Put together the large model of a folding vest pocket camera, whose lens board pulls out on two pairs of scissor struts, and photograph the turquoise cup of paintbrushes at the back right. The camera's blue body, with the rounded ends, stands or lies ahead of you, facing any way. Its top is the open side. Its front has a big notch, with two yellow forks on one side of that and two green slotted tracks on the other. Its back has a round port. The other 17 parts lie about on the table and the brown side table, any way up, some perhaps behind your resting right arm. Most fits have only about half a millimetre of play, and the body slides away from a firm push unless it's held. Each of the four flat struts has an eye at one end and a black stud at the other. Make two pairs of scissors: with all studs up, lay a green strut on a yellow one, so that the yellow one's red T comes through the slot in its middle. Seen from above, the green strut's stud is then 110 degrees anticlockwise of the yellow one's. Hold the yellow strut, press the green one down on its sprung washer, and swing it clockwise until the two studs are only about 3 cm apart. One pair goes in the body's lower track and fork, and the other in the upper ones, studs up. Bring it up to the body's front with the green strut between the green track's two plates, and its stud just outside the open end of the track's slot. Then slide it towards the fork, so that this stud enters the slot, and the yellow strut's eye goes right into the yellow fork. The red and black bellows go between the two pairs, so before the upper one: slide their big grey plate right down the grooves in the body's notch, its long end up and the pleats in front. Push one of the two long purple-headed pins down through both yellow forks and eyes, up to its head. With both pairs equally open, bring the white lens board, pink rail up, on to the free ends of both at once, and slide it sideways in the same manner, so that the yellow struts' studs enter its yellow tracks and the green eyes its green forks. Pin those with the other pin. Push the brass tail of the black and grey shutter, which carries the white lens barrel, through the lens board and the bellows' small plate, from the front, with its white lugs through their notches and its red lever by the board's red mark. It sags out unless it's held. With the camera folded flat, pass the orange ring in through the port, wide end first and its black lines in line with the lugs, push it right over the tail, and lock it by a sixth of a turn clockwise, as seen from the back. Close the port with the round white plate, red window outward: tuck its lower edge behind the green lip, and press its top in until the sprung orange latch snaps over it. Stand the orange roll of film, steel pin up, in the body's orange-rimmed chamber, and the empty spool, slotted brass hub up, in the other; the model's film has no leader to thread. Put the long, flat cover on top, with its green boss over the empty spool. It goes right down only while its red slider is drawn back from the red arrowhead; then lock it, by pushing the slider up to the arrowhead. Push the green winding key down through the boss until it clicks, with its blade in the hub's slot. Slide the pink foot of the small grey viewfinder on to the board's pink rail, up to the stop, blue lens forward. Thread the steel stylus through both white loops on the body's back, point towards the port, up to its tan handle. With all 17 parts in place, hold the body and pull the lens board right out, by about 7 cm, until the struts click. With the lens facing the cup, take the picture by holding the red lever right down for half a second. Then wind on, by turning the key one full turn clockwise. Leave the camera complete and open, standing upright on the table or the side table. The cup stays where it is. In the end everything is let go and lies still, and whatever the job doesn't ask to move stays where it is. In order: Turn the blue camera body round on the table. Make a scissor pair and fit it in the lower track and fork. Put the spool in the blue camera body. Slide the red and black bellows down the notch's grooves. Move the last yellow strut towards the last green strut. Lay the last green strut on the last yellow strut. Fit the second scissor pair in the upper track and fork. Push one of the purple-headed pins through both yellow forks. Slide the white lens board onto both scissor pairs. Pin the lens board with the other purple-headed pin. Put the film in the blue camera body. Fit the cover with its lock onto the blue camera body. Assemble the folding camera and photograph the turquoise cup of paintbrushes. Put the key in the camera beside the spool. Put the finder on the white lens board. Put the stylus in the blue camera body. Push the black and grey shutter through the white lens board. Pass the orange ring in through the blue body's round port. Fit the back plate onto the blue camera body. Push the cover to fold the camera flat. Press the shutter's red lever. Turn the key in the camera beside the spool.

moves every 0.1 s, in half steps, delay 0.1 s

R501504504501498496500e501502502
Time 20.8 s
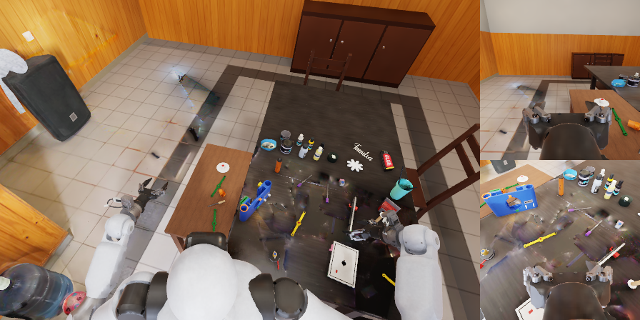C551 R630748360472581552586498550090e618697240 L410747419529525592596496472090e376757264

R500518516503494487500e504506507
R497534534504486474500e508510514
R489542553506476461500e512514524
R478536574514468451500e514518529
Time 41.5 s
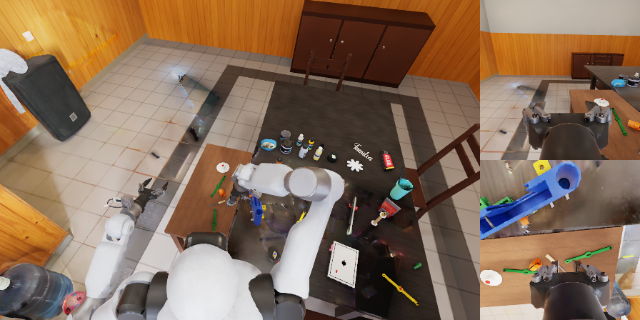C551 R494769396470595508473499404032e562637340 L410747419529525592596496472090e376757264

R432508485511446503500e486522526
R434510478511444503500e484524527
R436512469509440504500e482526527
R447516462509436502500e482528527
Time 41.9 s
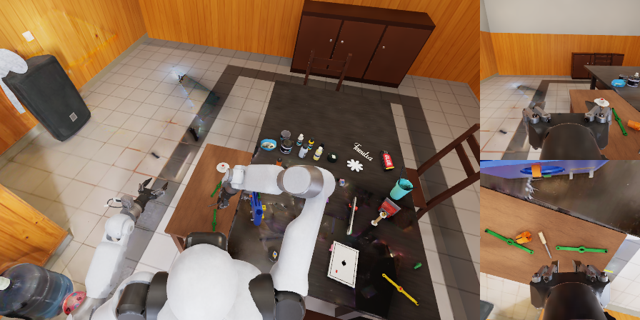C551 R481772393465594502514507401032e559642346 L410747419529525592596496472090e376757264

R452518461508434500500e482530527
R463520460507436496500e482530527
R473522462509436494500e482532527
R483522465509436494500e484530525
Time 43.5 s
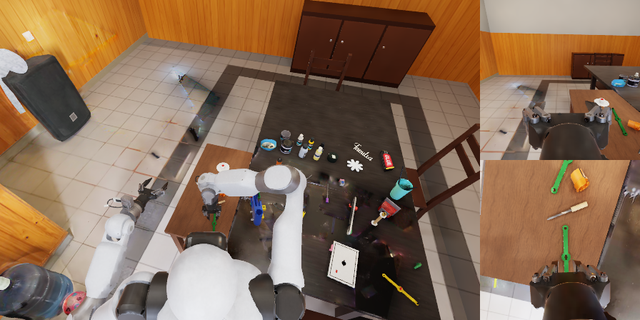C551 R477786382501600493600499501032e548661360 L410747419529525592596496472090e376757264

hold
R499500504
R499500504
hold
hold
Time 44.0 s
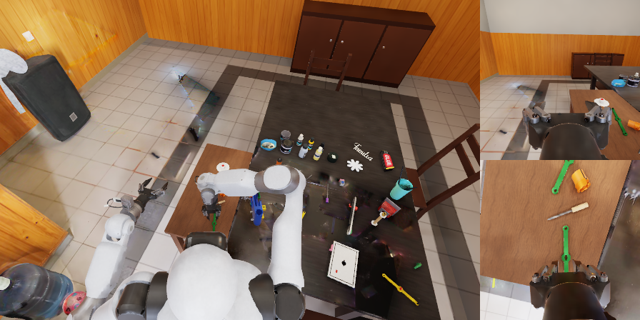C551 R477786382502600494600498502032e547662360 L410747419529525592596496472090e376757264

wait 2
R502506499
R502512499
R501514498
R501514498
R502508499
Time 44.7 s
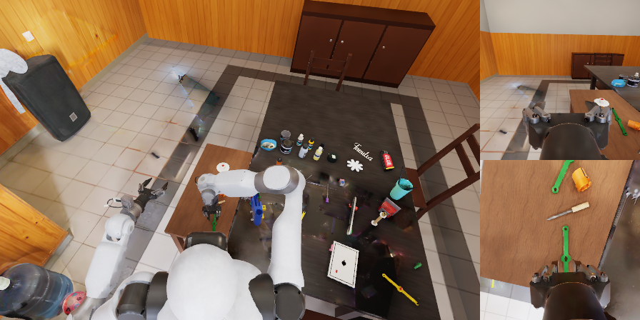C551 R477788382502600494600498502032e547663361 L410747419529525592596496472090e376757264

R502508499
R502510499
R501512498
R499510498
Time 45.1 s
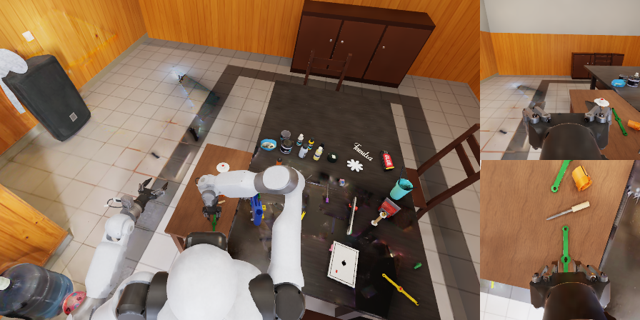C551 R477789382502600494600498502032e547664361 L410747419529525592596496472090e376757264

R499510498
R502510499
R502510499
R500510500
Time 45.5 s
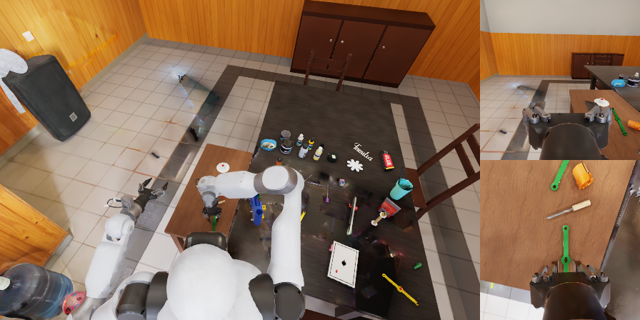C551 R477791382502600494600498502032e547665362 L410747419529525592596496472090e376757264

R500512500
R501512502
R502508501
R501504502
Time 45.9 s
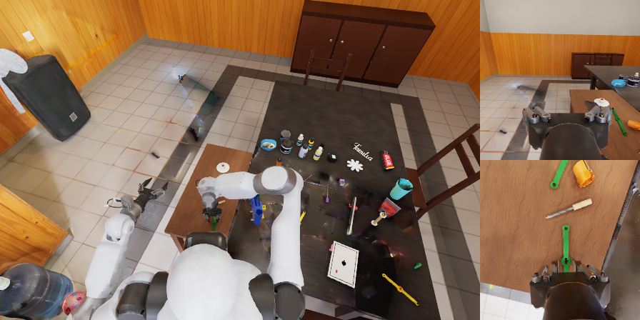C551 R477793382502600493600498502032e546666362 L410747419529525592596496472090e376757264

hold
hold
hold
R500502500499500498469
R500502500499500498469
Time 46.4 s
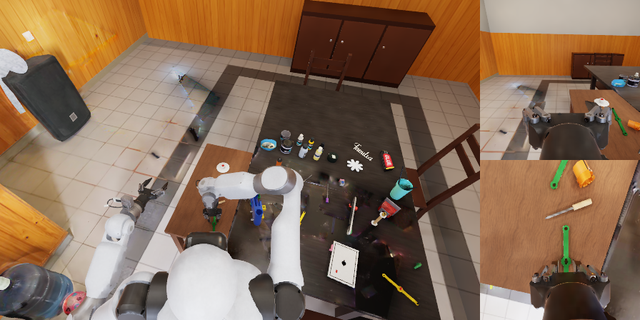C551 R477793382502600494600498502027e546666362 L410747419529525592596496472090e376757264

R500502500500500500479
R500500500500500500479
R501500498500500500479
hold
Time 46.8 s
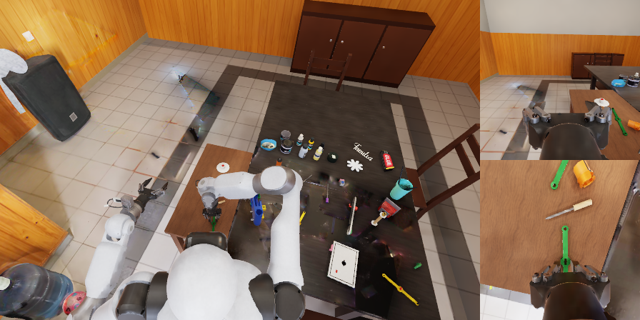C551 R477793382502600494600498502023e546665362 L410747419529525592596496472090e376757264

R500458500
R500416500
R494388508
R495388505
R495434503
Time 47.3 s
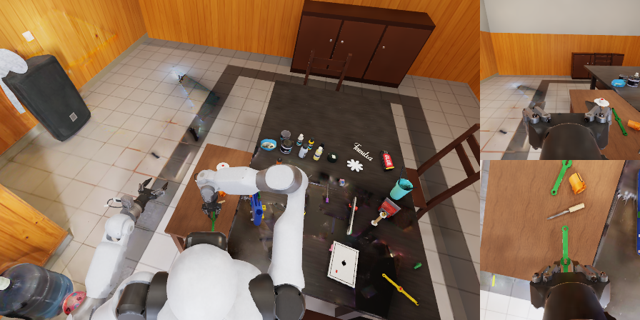C551 R478778381503600493600497502023e549658359 L410747419529525592596496472090e376757264

R495476503e512496497
Re507508504
hold
hold
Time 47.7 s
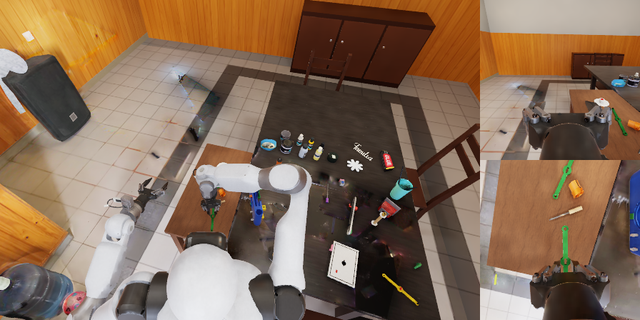C551 R477772382503600493600498502023e551655356 L410747419529525592596496472090e376757264

R523492517504508499490e514492492
R583478555509530496490e547470473
R661456594515560494490e587444446
R723436607522582496490e620432414
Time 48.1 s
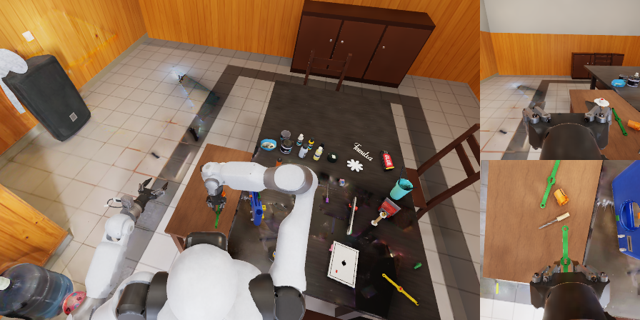C551 R488769389504600497599496487023e557652352 L410747419529525592596496472090e376757264

R755428588523592500490e634436390
R753434551518592504490e632452380
R723450516513584509490e616472383
R668468493509566510490e590488402
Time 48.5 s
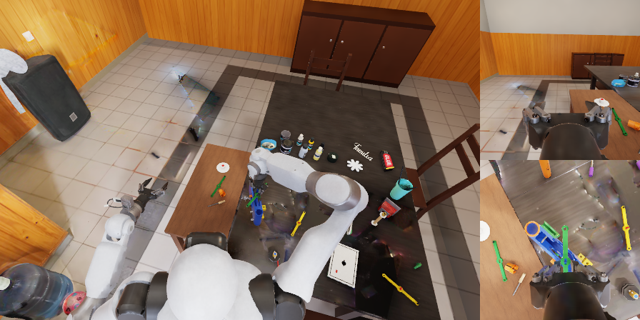C551 R543755404504600509566505425023e583641332 L410747419529525592596496472090e376757264

R600486486504540507490e554498438
R535496493501516504490e520500474
R505498497
hold
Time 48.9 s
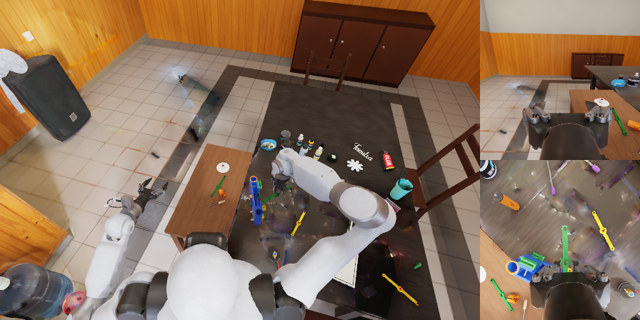C551 R555754402502599510552508415023e593640321 L410747419529525592596496472090e376757264

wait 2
R520516497499514504490e513508494
R572562481497546513490e545532482
R630620451491580519490e578560467
R660660410484596517490e590578458
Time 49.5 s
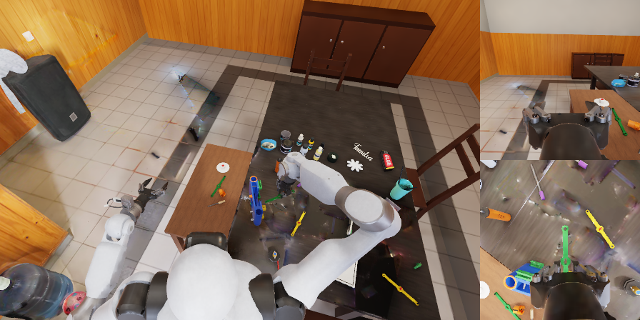C551 R564761400498599510530510405023e598644319 L410747419529525592596496472090e376757264

R648660388480588511490e577576455
R595614405483558507490e550552468
R537548453492524502490e519522487
R506508490
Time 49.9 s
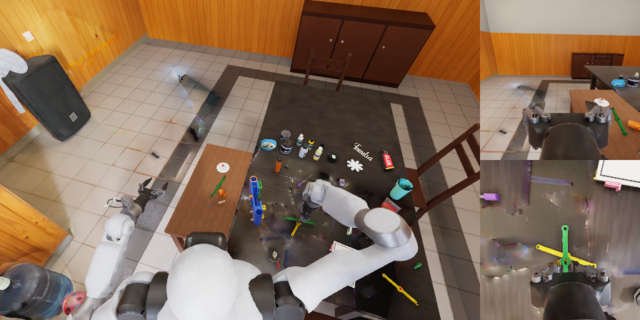C551 R589787382494600501479500402023e611656311 L410747419529525592596496472090e376757264

hold
hold
hold
L509502502e503504503
L535508507499504496500e508512514
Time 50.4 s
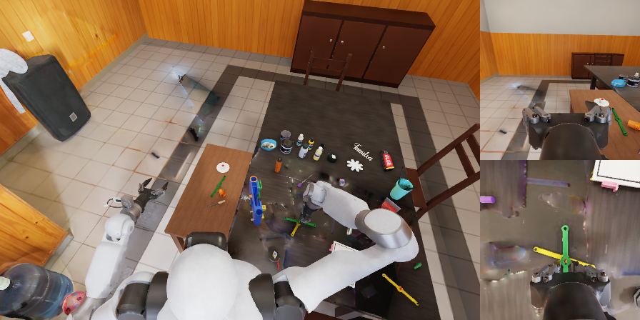C551 R589787382494600501478500402023e612656311 L410748419528525592596496472090e376757265

L574514516499510490500e516524531
L611514522500516485500e525534547
L647512525500522484500e533540562
L682502524502526483500e539540579
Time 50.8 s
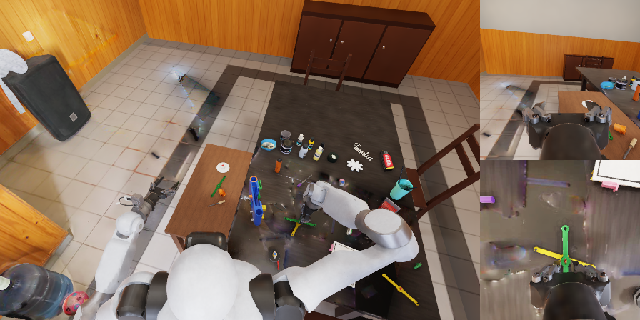C551 R589787382494600501478500402023e612656311 L427750423538523590593489464090e380762271

L713492516502532485500e545538592
L736478502505538486500e549532601
L745464487506540490500e551524608
L746456468507540494500e552514610
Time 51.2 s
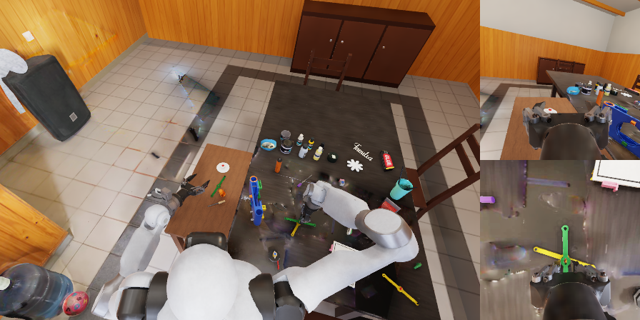C551 R589787382494600501478500402023e612656311 L476746424562516577578480441090e390769292

L737452448510540499500e549504609
L716456435511540503500e547494601
L686462428511536503500e542488590
L650470434510530506500e534486576
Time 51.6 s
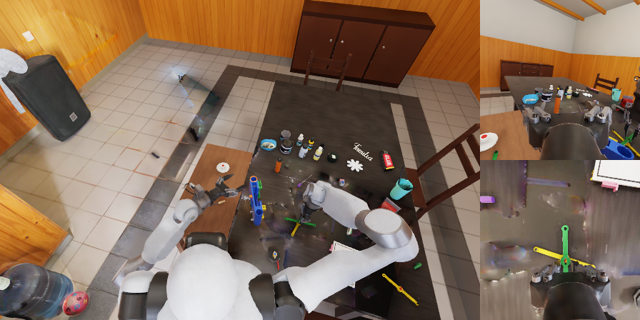C551 R589787382494600501478500402023e612656311 L515738414579511561562485423090e398770309

L609482444508522506500e527486557
L564490467505512505500e516490535
L525500485e506496513
L506502498
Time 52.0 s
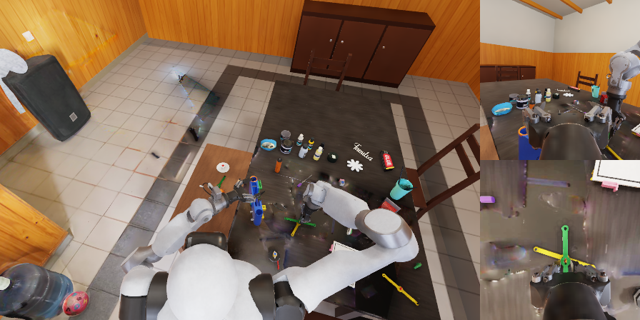C551 R589787382494600501478500402023e612656311 L534734404586511551552490415090e403768319

L502502499
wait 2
L514506496498502501500e503498505
L543522484496508501500e513496519
L584546465491514506500e526490537
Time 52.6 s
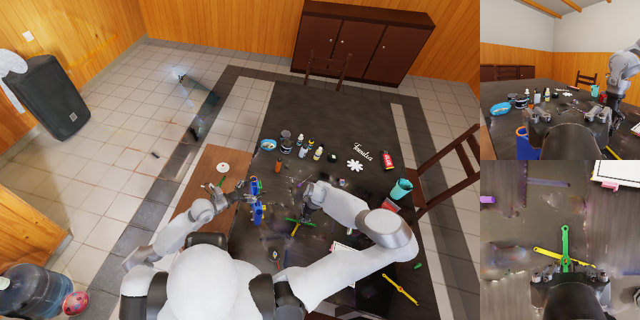C551 R589787382494600501478500402023e612656311 L536735404586512549551490414090e404767321

L616570445489518511500e539484554
L635590425490522517500e548476566
L636614410492522525500e554468571
L626630405494522531500e559460573
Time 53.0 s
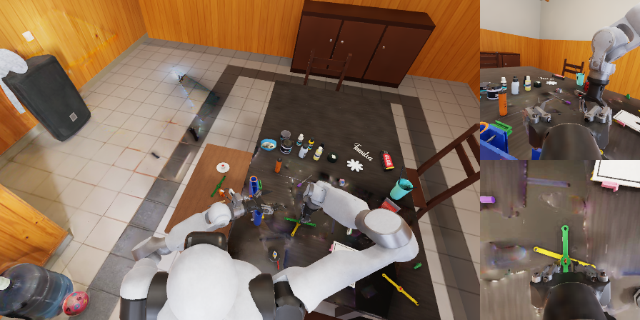C551 R589787382494600501478500402023e612656311 L559750392590523537541488409090e412763331

L604636408498522533500e558456570
L575636422503518534500e554454562
L546626440504514532500e544458550
L525600460507510525500e535466538
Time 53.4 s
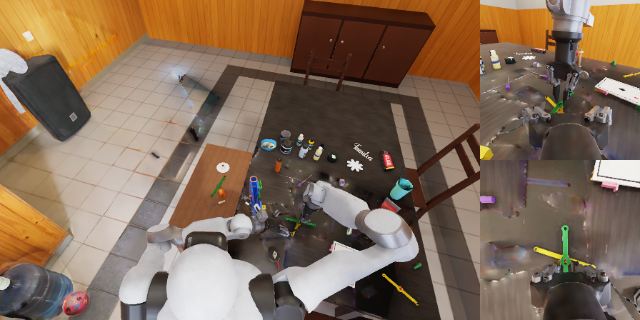C551 R589787382494600501478500402023e612656311 L578776374587543525530495405090e423756344

L510562483506504515500e521478523
L503526495502502506500e509490510
L502504499
hold
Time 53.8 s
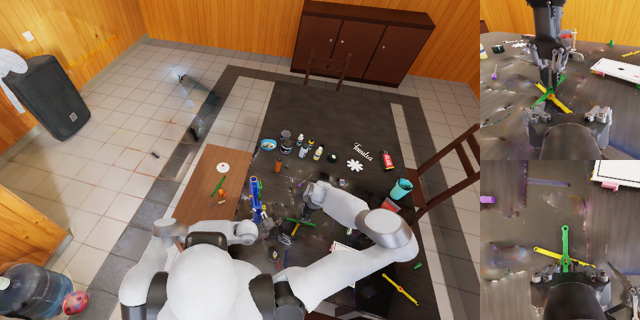C551 R589787382494600501478500402023e612656311 L581787370583551523527500404090e427752348

hold
hold
L501508502500500500460
L501516502500500500460
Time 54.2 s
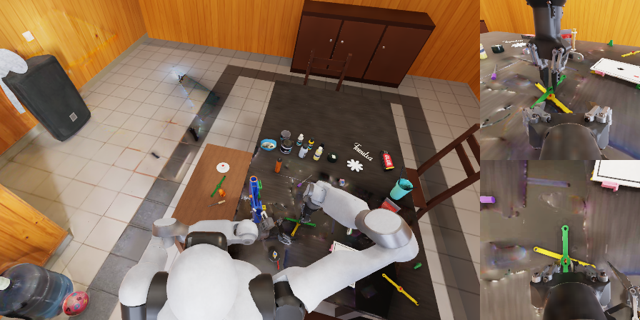C551 R589787382494600501478500402023e612656311 L581787371583551523527500404080e427751349

L500520500501500502460
L499514496500500500460e499474521
L499512496500500500460e500468525
L496516501502500501463
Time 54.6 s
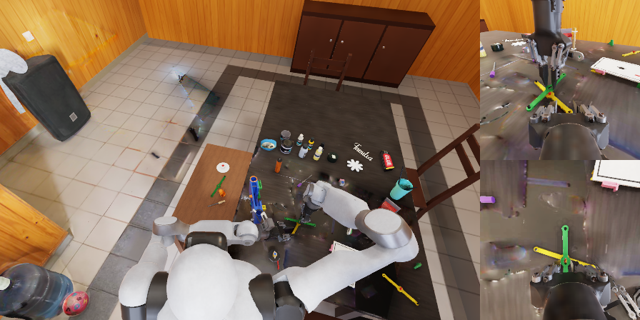C551 R589787382494600501478500402023e612656311 L581790370583550523527499404029e427750350

L496520501501500502478
L498520501501500502493
L500512500e502490508
L501506496e500490508
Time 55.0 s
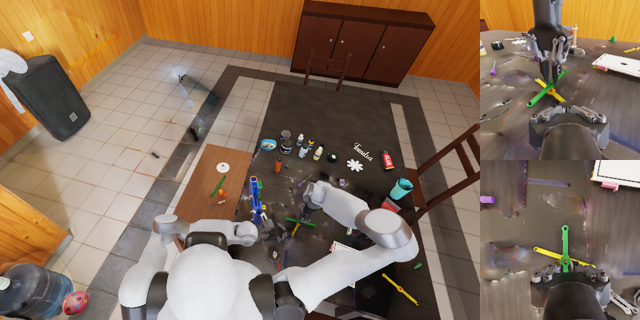C551 R589787382494600501478500402023e612656311 L581792371583551524527500404000e427748351

L498504499
L498504499
L498504499
L498504499
L498504499
L498504499
L498504499
L499504498
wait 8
R499504502
R499508502498498501490
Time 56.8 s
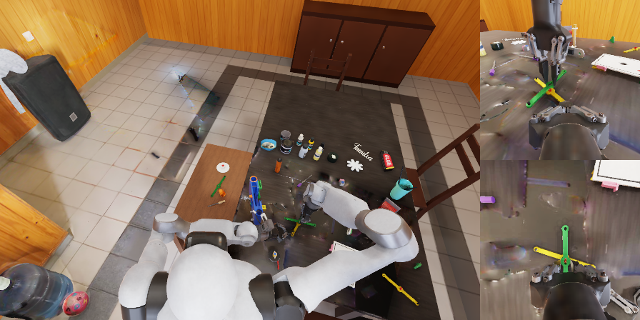C551 R589788382494600501478500402023e612656311 L581792371583551524527501404000e427747352

R498508501
hold
hold
R498502501
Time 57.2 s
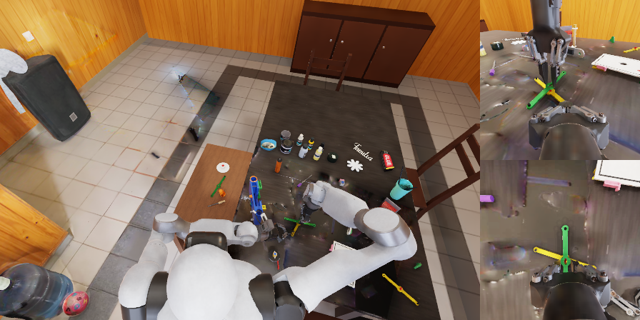C551 R589789382493600501479499402023e612657312 L581792371583551524527501404000e427747352

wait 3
R500504500
R500508500
R500510500
R500510500
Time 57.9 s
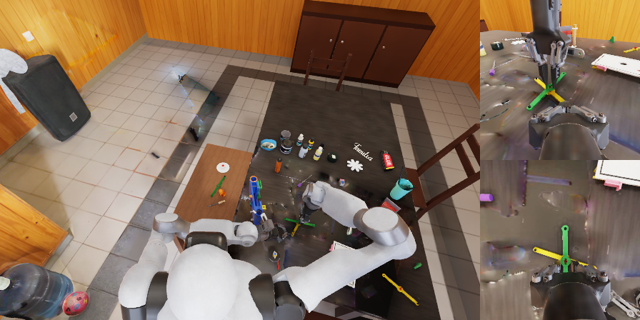C551 R589790382494600501479499402023e611657313 L581792371583551524527501404000e427747352

R500510500
R500510500
R500508500
R500504500
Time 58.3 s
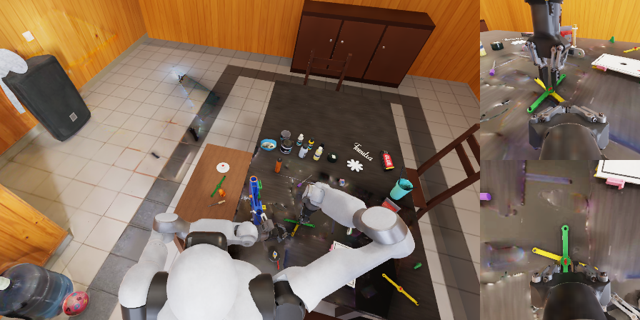C551 R589792382494600501479499402023e611658314 L581792371583551524527501404000e427747352

hold
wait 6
R500502500500516500490
R500502500500532500490
R500502500500536500490
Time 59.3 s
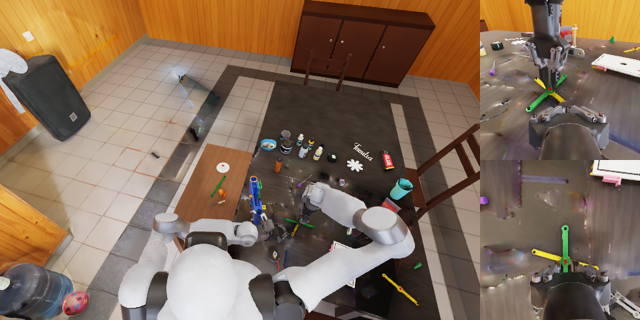C551 R589792382494600501471499404023e612659314 L581792371583551524527501404000e427747352

R500502500500534500490
R500502500500534500490
R500502500500534500490e494492502
R499500498500536500490e489484505
